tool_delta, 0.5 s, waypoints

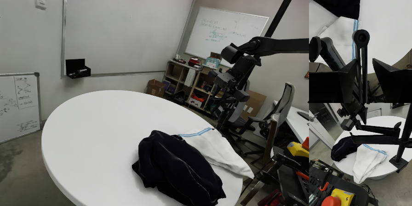R 335 160 619, -12 97 21, -56 -24 79, 32. Camera 403, 11 38 92, 96 -28 0

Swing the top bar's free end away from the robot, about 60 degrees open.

R498527507488500517499
